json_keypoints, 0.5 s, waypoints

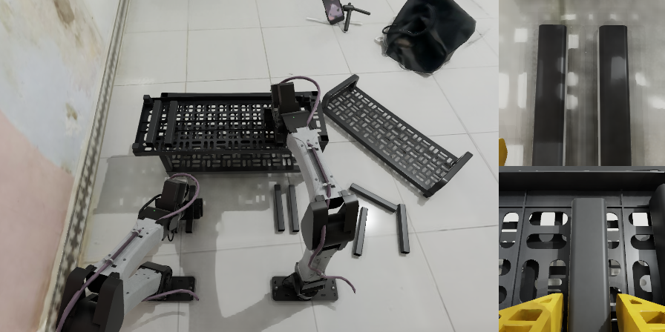R 474 -137 252, 70 2 -71, 3 -100 0, 30. L 256 178 53, 54 1 -84, 3 -100 0, 92. Camera -117 -35 940, 51 -1 -86, 0 -100 2
{"right": {"points": [389.4, -139.8, 337.4, 473.1, -112.5, 252.1, 474.6, -162.4, 252.3]}, "left": {"points": [190.8, 176.7, 154.5, 257.2, 122.0, 53.7, 254.0, 234.2, 53.2]}}

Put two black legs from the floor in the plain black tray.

{"right": {"points": [378.0, -139.5, 375.0, 461.7, -112.9, 289.7, 463.2, -161.8, 289.8]}, "left": {"points": [194.6, 181.5, 111.5, 258.5, 125.3, 9.9, 257.3, 237.7, 9.2]}}
